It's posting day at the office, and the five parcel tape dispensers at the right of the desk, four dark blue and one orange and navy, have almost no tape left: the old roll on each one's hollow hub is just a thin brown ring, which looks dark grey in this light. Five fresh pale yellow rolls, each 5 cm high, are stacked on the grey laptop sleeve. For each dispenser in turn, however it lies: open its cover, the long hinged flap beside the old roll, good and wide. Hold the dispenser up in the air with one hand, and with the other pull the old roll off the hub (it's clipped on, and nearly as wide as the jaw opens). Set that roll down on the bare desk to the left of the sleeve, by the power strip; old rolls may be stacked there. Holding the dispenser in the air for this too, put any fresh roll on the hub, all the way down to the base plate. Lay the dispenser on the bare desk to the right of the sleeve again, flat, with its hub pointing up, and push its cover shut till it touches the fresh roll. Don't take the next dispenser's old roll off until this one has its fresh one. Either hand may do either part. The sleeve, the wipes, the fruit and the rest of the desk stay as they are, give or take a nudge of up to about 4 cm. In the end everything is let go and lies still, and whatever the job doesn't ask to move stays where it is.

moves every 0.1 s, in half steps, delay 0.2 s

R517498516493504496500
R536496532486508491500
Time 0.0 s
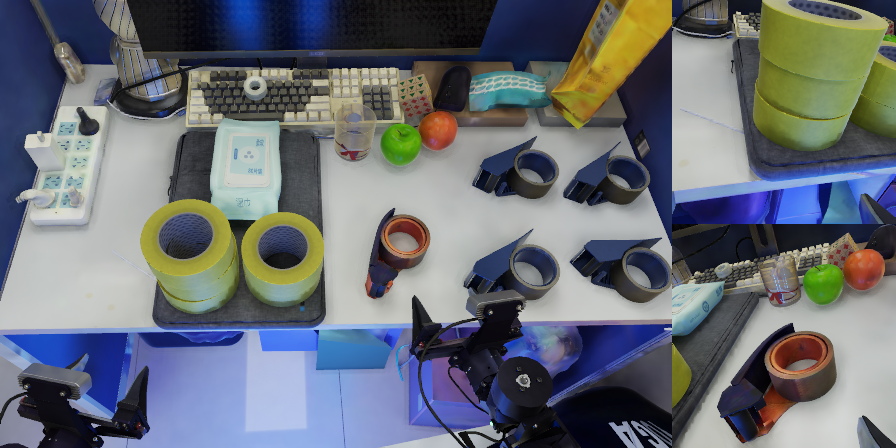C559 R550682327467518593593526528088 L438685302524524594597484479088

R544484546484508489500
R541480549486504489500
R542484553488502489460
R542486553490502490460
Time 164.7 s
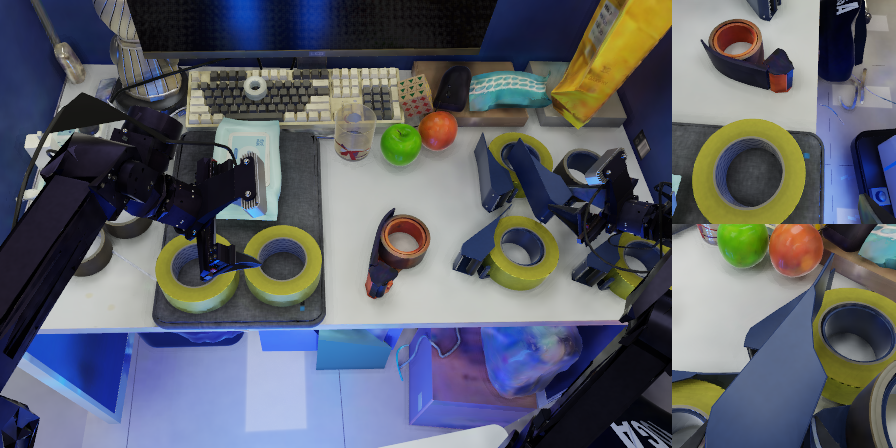C559 R602685373433549556565503576043 L484661338571570508512499401087

R421452468518472510490
R422454470516472509490
R422454472516472509490
R422458470516474509490
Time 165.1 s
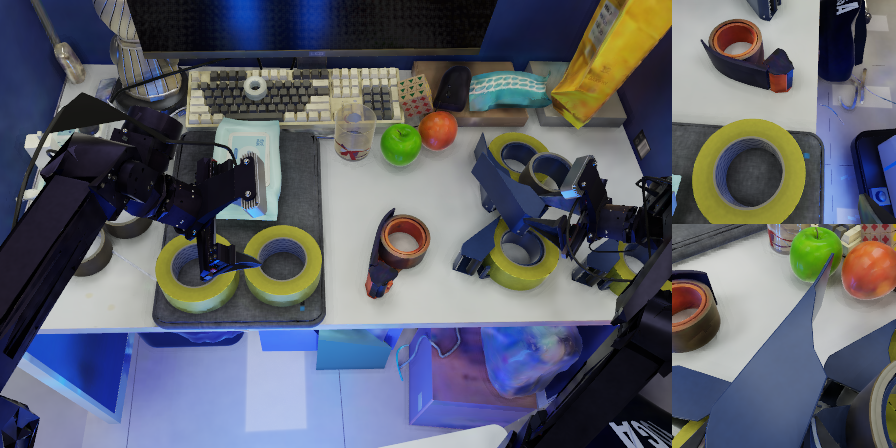C559 R589683366423548543549502587043 L484661338571570508512499401087

R422462470514476509490
R424464470513476509490
R426466471513476509490
R426470471513476509490
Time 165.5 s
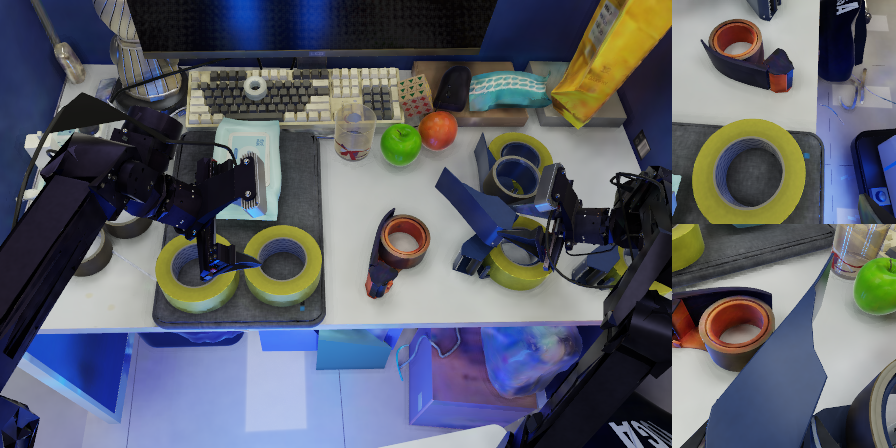C559 R575682359416547529533500594043 L484661338571570508512499401087

R426470471511476508490
R426470471511476508490
R426472471509476508490
R427474469508478510490
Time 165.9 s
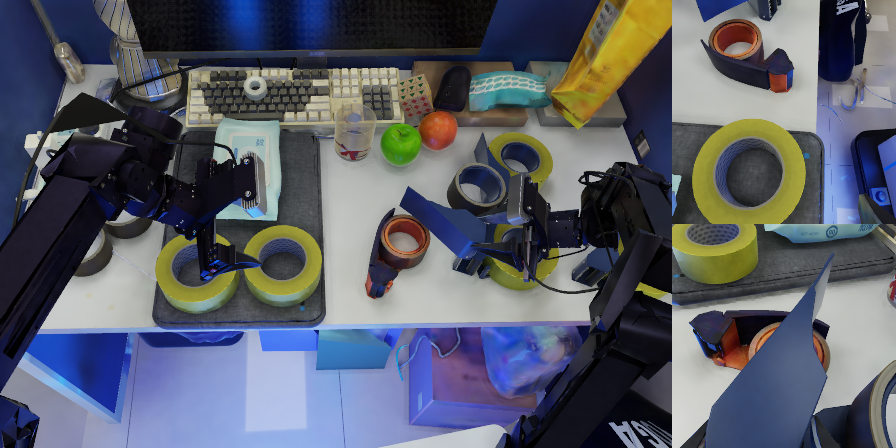C559 R563681352412546514515499599043 L484661338571570508512499401087

R427474469508478510490
R427474469508478510490
R426474471506478509490
R426474471506480509490
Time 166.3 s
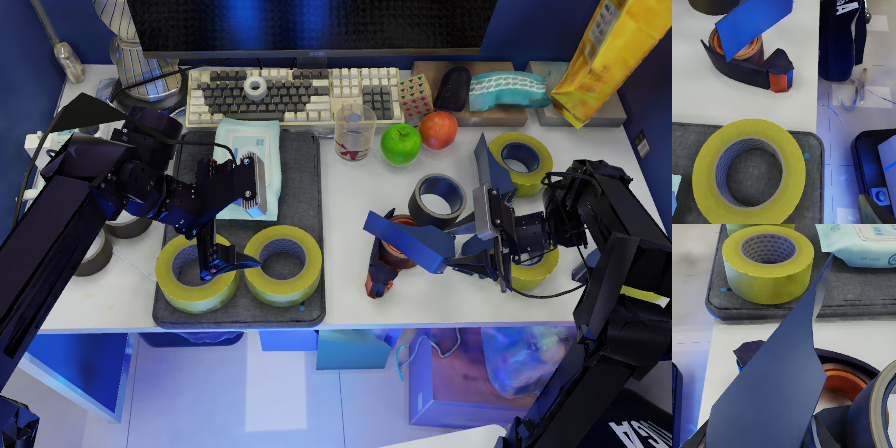C559 R549682344411546498497498600043 L484661338571570508512499401087

R427474469506480509490
R427474469506480509490
R428476471504478509490
R427474469504478509490
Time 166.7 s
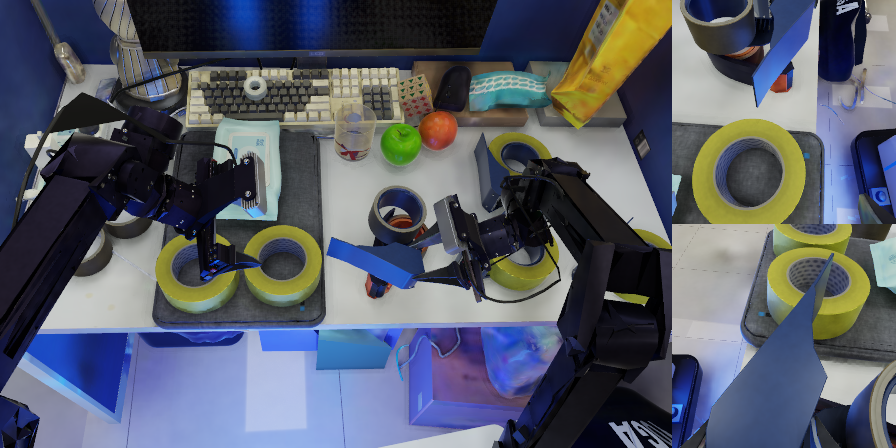C559 R537682337413547484479496598043 L484661338571570508512499401087

R427474469504480511490
R429472469504480511490 L509502508
R436470473502484511490 L516504513
R453470482502490511490 L516504511
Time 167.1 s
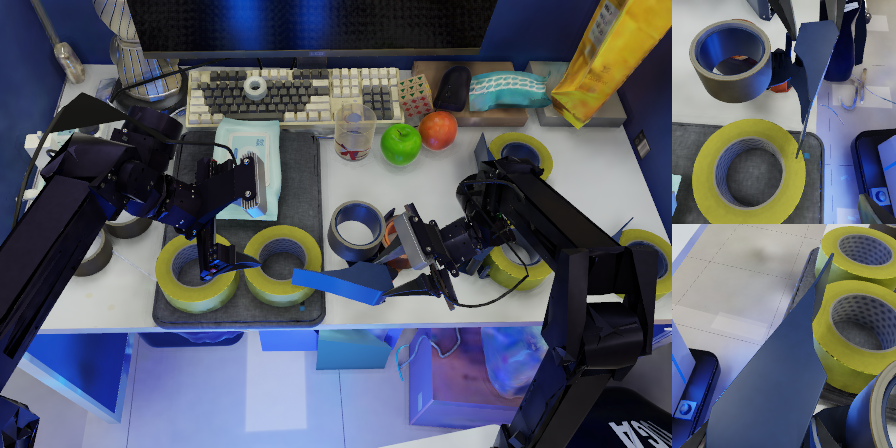C559 R524682330418547469462496593042 L484661338571570509512500401087

R460470486502492511490 L516504511
R464470487502494511490 L515502515502500500500
R466468489500494510490 L516506513
R469468492500496512490 L514506511
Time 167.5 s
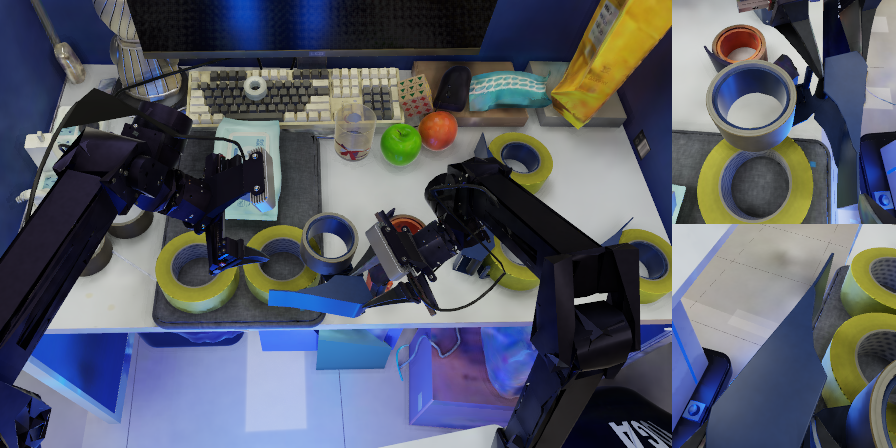C559 R518681326421548461454496589042 L487661341572569508512500401087

R473470492500498512490 L510504510
R479474494498500512490 L507502507
R480472496498500512490 L505502507
R478472498500500512490 L507502507500502500500
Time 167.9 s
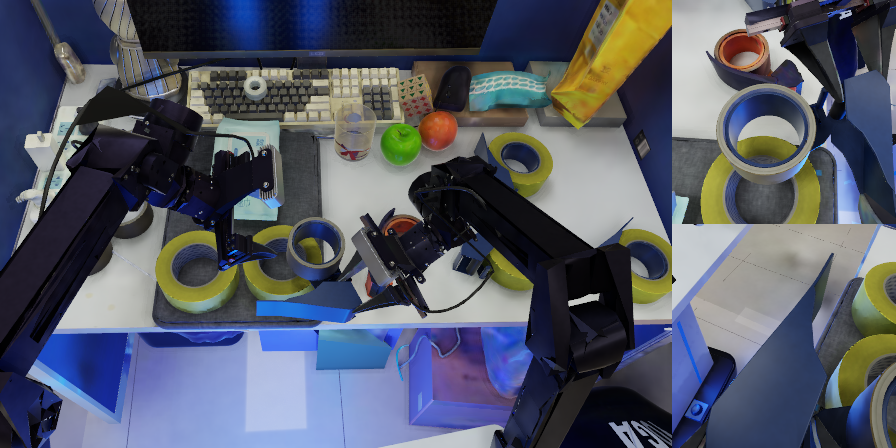C559 R514681323423548458450495586042 L489662342572569508512500401087

R476472495498500512490 L509504508
R476472495498500512490 L509506504
R482472498498500512490 L508502500
R485474501500502512490 L504500499
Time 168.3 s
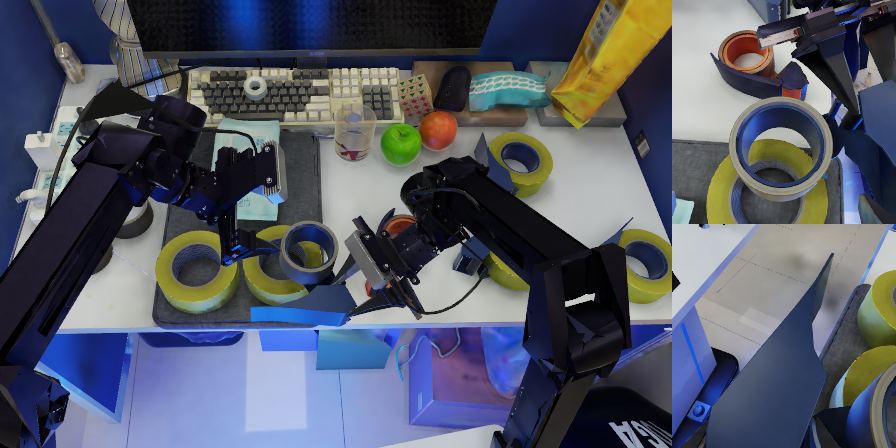C559 R512680322424548456447495585042 L490663344572569508511500401087

R489474502498504512490
R489474502498504512490
R489474502498504512490
R489474502498504512490
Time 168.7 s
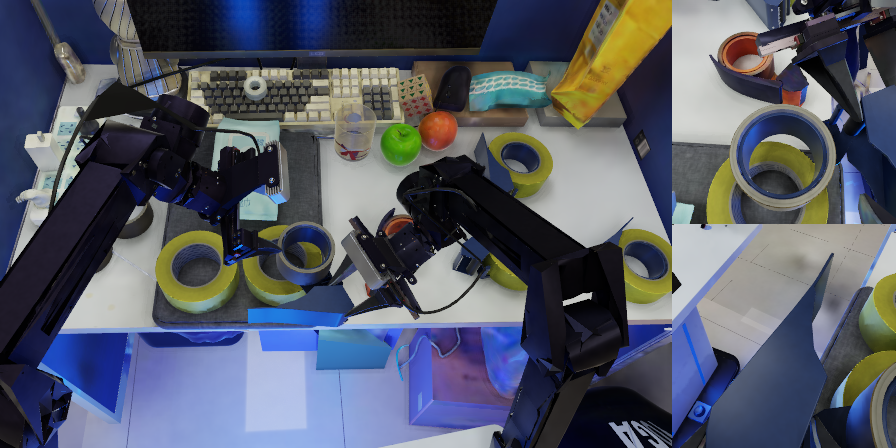C559 R512680322425548455447495585042 L491663344572569508511500401087

R489474502498504512490
R492480500498504508490
R496488501
R498494502
hold
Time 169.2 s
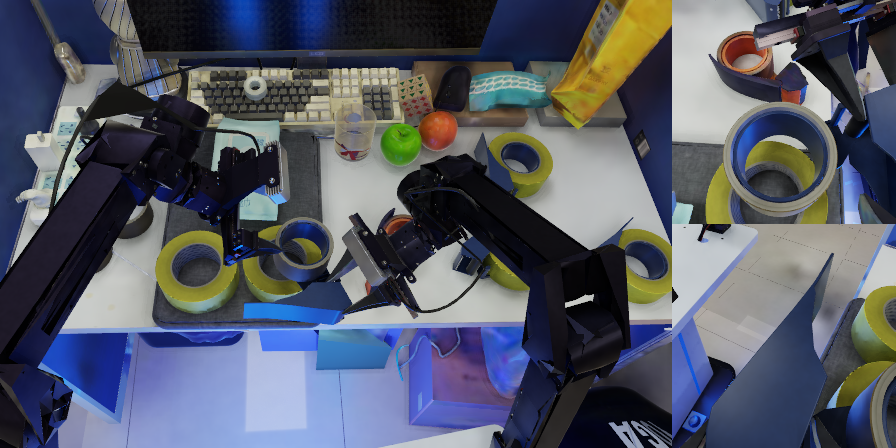C559 R511677322422545456448494585042 L491663344572569508511500401087

hold
hold
L511522498502498500500
L521546498504498499500
L528558502507496497500
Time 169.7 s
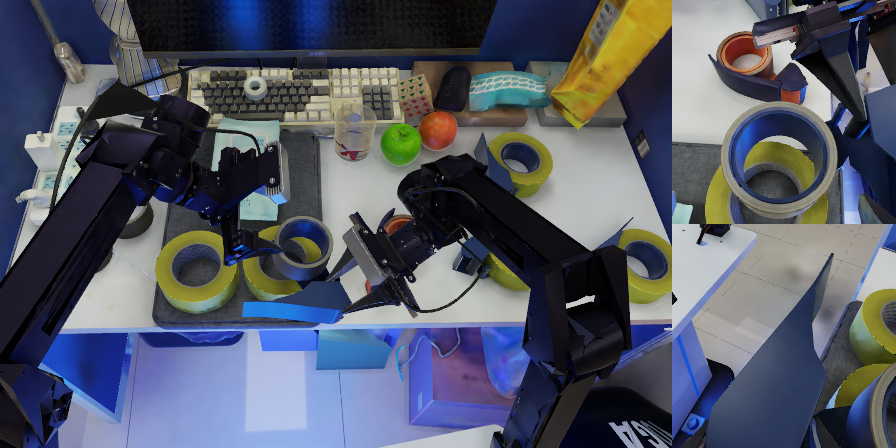C559 R511677322422544456449494585042 L491664343572569507511499401087

L527554508511494496500
L524544511511494498500
L522540511509496498500
L520536504
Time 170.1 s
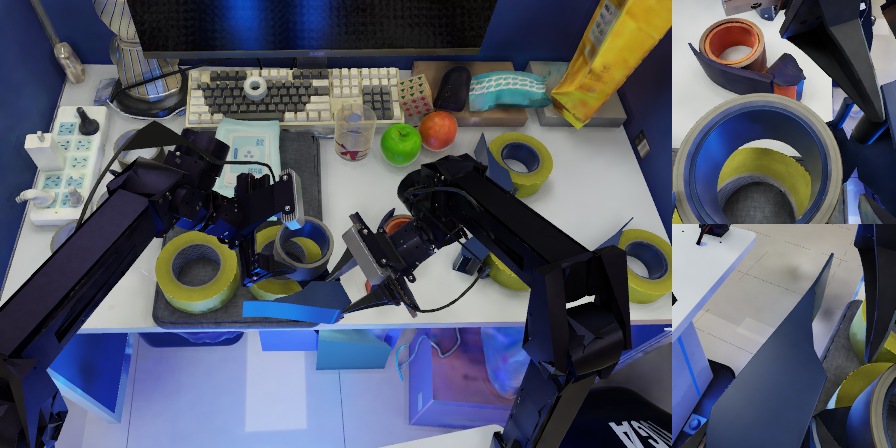C559 R511677322422545456449495586042 L497676343573568510512502401087

L520532502
L524526501
L524526501
L515516497
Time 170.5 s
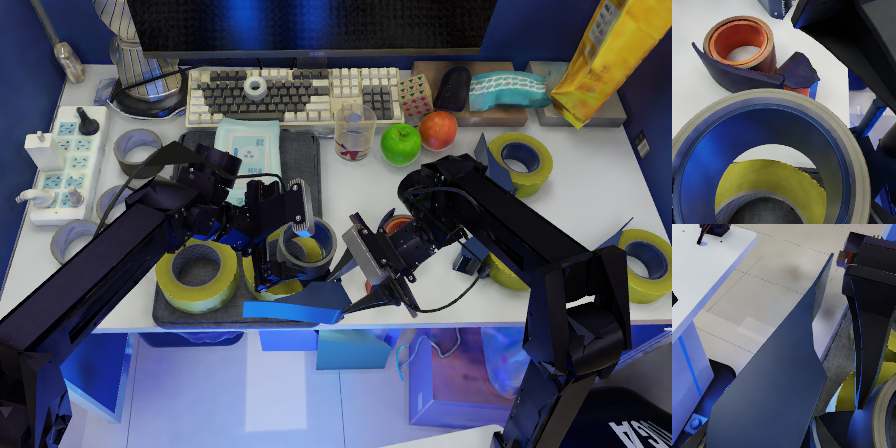C559 R511677322422545456449495586042 L500682344573567513514504401087

L507510495
L503506496498500502460
L503504495498500502460
L503504495498502502460
